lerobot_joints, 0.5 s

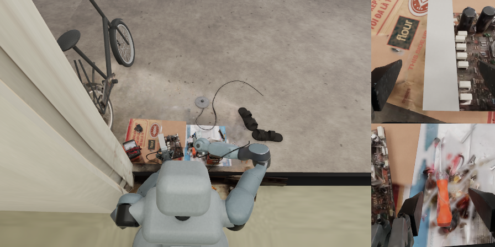R joints 11 57 -78 90 122 -14 46, 563 -83 109, 46 10 -88, 17 -99 -2, 57. L joints 59 -71 8 -107 -56 27 -69, 491 149 124, 71 21 -67, 28 -96 0, 85. Camera -119 9 1451, 54 -1 -84, 2 -100 3
{"right_j1.pos": 11.3, "right_j2.pos": 57.0, "right_j3.pos": -78.3, "right_j4.pos": 90.2, "right_j5.pos": 121.6, "right_j6.pos": -13.9, "right_j7.pos": 46.0, "right_grip.pos": 56, "left_j1.pos": 59.4, "left_j2.pos": -70.9, "left_j3.pos": 7.8, "left_j4.pos": -106.6, "left_j5.pos": -55.6, "left_j6.pos": 26.7, "left_j7.pos": -68.9, "left_grip.pos": 83}

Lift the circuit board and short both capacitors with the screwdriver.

{"right_j1.pos": 11.8, "right_j2.pos": 55.7, "right_j3.pos": -76.3, "right_j4.pos": 92.7, "right_j5.pos": 122.1, "right_j6.pos": -15.1, "right_j7.pos": 47.8, "right_grip.pos": 57, "left_j1.pos": 60.0, "left_j2.pos": -70.1, "left_j3.pos": 8.7, "left_j4.pos": -110.3, "left_j5.pos": -56.5, "left_j6.pos": 27.0, "left_j7.pos": -71.6, "left_grip.pos": 84}
